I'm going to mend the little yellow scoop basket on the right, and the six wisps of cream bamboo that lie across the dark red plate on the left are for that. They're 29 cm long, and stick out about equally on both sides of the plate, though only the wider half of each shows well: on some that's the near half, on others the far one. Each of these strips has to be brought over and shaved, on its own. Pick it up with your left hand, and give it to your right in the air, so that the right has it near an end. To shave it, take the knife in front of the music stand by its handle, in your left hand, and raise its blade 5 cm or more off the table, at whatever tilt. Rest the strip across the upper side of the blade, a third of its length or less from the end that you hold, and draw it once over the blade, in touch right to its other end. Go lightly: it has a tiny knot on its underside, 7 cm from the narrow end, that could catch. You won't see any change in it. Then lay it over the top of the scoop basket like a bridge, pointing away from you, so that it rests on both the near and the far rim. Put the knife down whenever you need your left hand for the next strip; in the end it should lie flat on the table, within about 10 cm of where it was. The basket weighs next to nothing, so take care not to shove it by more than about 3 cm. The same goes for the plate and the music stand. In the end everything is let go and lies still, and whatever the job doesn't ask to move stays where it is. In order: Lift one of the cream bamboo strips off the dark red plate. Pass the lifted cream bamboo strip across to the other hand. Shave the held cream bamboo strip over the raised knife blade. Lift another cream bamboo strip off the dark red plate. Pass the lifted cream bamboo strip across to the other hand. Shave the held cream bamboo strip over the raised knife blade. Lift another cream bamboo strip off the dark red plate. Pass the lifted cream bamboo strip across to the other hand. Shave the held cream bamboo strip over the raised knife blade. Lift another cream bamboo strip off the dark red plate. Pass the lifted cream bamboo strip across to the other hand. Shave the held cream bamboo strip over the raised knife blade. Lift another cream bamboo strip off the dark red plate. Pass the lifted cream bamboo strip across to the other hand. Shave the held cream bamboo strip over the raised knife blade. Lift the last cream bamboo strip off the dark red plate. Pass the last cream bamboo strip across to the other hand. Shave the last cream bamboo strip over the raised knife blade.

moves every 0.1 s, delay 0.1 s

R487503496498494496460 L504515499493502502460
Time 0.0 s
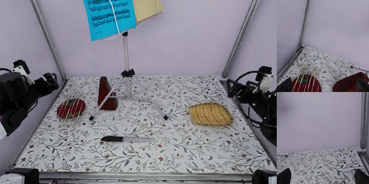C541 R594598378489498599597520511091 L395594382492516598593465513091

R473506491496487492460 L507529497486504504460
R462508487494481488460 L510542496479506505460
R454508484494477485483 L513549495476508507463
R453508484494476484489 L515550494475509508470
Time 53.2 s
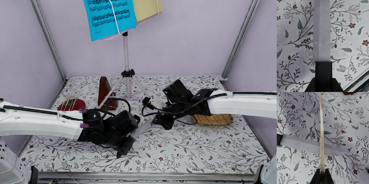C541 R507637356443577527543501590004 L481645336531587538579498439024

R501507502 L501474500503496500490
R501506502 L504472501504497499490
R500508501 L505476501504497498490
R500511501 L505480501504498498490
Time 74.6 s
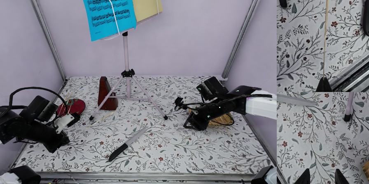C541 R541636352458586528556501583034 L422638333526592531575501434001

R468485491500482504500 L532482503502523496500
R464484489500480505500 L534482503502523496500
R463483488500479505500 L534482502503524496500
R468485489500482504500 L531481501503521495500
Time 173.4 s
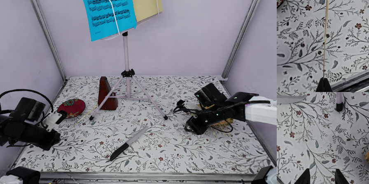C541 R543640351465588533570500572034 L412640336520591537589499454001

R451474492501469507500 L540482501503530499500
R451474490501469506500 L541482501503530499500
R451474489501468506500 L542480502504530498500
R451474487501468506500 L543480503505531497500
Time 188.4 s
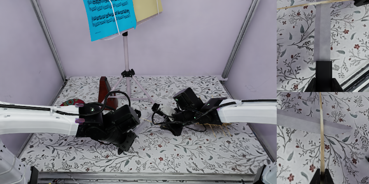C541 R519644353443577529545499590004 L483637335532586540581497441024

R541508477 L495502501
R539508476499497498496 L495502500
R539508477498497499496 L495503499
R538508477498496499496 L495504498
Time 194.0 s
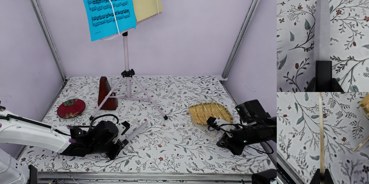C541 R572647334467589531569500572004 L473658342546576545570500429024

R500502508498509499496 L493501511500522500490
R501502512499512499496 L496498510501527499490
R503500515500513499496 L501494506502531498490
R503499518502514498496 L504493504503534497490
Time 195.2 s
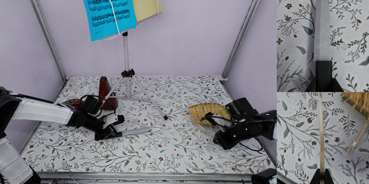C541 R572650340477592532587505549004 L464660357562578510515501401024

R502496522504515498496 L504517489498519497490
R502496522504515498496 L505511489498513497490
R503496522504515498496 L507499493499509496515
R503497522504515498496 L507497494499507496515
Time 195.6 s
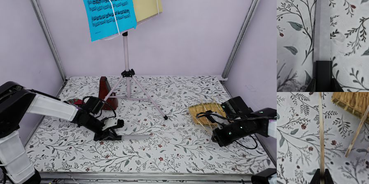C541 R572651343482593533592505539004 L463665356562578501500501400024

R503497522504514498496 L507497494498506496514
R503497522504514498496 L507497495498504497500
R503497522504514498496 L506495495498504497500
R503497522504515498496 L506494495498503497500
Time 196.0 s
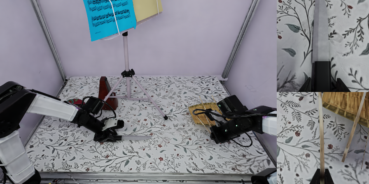C541 R572653347486593534596505526004 L464665355563577499498501400037

R502497521504514498496 L503480493498503497500
R502497520504514497496 L499466491498503498500
R503496518504511497496 L498462491498502498500
R503496518504511497496 L492455490499502498500
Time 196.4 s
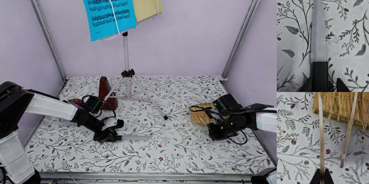C541 R572654350491594534599504516004 L464660355564577499497501400037

R504496517504511497496 L486461487498502499500
R504497517504510497496 L481468484496502500500
R503496515505508497496 L486477485496502500500
R503496514505507497496 L487481486496503500500
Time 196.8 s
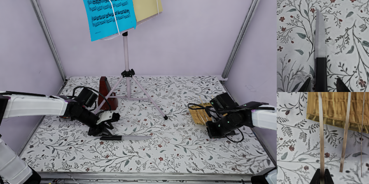C541 R572654351493594534600504509004 L460651354565576500497503400037

R503496513505506497496 L489483487496503500500
R503496513504506497496 L488483488497503499500
R503496513504505497496 L490482489498502498500
R503495513504505497496 L492483489498502498500
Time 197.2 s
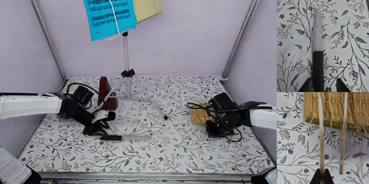C541 R572655352495594534600504505004 L456648352564577499497501400037

R503495512504504497496 L494485489498502498500
R503496512504504497496 L494486490497503499500
R503496512504504497496 L494486491498502499500
R503496511504504497496 L494486491498502499500
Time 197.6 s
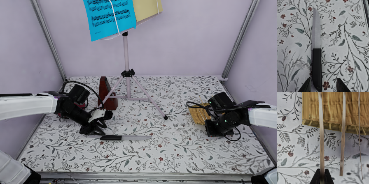C541 R572655353496594534600504502004 L454645351564577498497500400037

R503495511505504497496 L496487491498502498500
R503495511505503497496 L498489492498502498500
R503495510504502497496 L500491493498502498500
R503495510504502497496 L501491494498502498500
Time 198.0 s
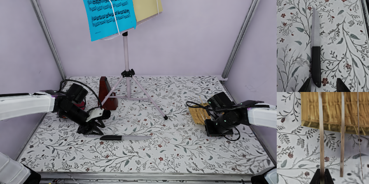C541 R572655354496594534600504501004 L452644351564577498497500400037

R503496509504502497496 L502491494499502498500
R502497506503501498496 L502491495499502498500
R501499503 L502492495
L501495496
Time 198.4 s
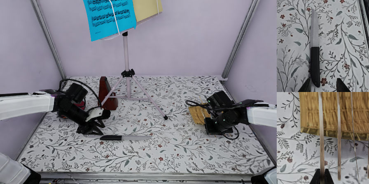C541 R573654356499593537600501499004 L453643350565576497496500400037

L501498497
hold
hold
hold
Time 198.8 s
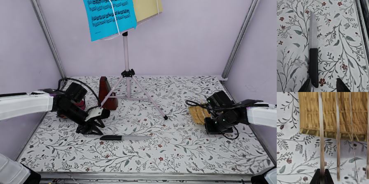C541 R573654356500593538600501499004 L453642349565576496495499400037

hold
R500506500
R500511500499500499496
R501514500
R502516498
R503515496
R504516494498500498496
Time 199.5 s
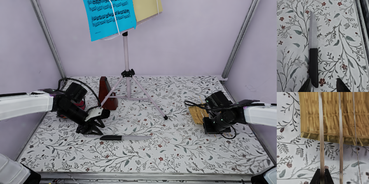C541 R572655358499592539600501499004 L453642349565576496495499400037

R505519492497500497496
R506519491497500496496
R506518490497500497496
R506516490498500497496
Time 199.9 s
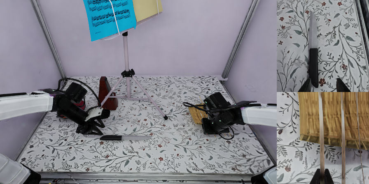C541 R572658359500592539600500499004 L453642349565576496495499400037

R506513491498500498496
R506512491497500498496
R506511491497500498496
R506511490497500498496
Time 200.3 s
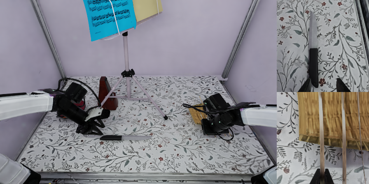C541 R572658359500592540600500500004 L453642349565576496495499400037

R506511490497500498496
R506510491497500498496
R504505494
R502502498
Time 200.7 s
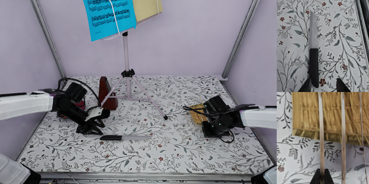C541 R573661357501593537600499499004 L453642349565576496495499400037

hold
R501501499500500500514
R501500499500500500509
R500500499500500500507
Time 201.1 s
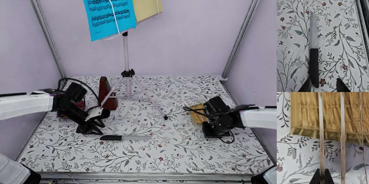C541 R573661356502593537600498499010 L453642349565576496495499400037

hold
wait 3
R500484495
R499470489
R500456488505500500500
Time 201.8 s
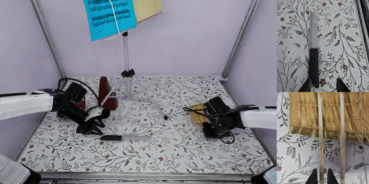C541 R573660355502593536600498500013 L453642349565576496495499400037

R498446491510500501500
R499444495515501501532
R501447496516501500532
R503449497518502500521
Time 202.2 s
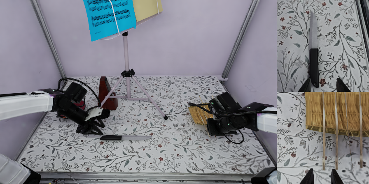C541 R572647353500588547600500502033 L453642349565576496495499400037

R503448499519502500500
R503461501514502500500
R502473503509502500500
R502486504504503500500
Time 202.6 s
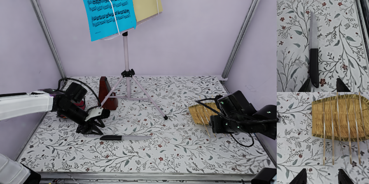C541 R573635352499579561600500502044 L453642349565576496495499400037

R500491503
R499491503
R499491502
R498492502
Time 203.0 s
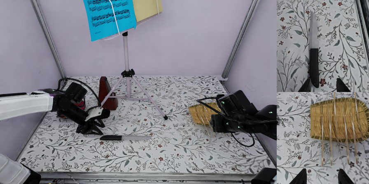C541 R573634352501578563600499500044 L453642349565576496495499400037

R499494502
R499498501
hold
hold
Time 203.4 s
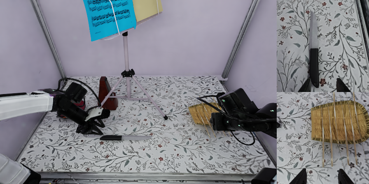C541 R573632352501577563600499500044 L453642349565576496495499400037

hold
hold
hold
hold
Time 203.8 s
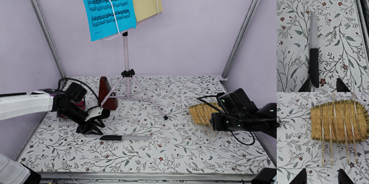C541 R573632352501577563600499500044 L453642349565576496495499400037

hold
hold
hold
hold
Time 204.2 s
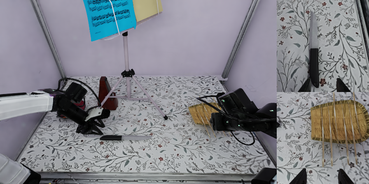C541 R573632352501577563600499500044 L453642349565576496495499400037

hold
hold
hold
hold
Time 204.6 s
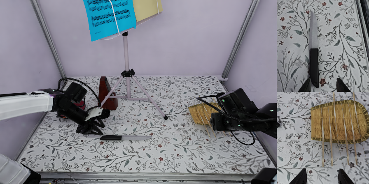C541 R573632352501577563600499500044 L453642349565576496495499400037

done
